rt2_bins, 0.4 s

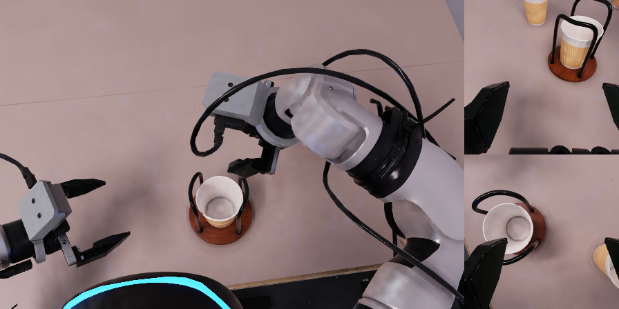R 305 -86 169, 17 45 -88, 93 -37 -1, 81. L 247 105 128, 34 -84 -43, -92 -38 2, 81. Camera 70 -41 678, 39 -6 -92, -14 -99 0

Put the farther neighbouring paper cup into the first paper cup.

0 180 84 104 136 123 80 0 128 128 128 128 128 128 0
